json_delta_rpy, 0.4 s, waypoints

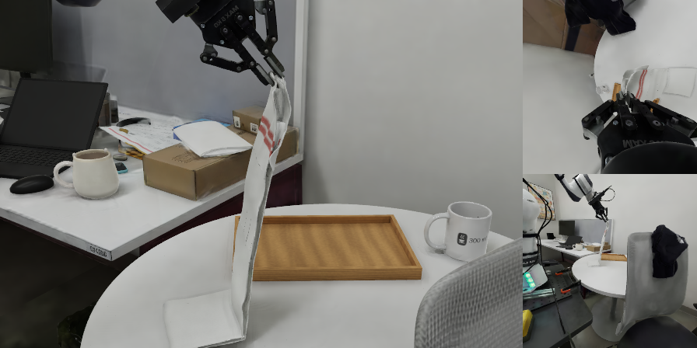R 548 127 410, 51 -36 -78, -70 34 -62, 9. Camera 49 -502 573, 57 74 -36, 80 -61 0

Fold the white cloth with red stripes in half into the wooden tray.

{"arm": {"position": {"x": 2.4, "y": 54.6, "z": 54.8}, "rotation": {"roll": -0.5, "pitch": -3.5, "yaw": -1.3}, "grip": 0.00}}
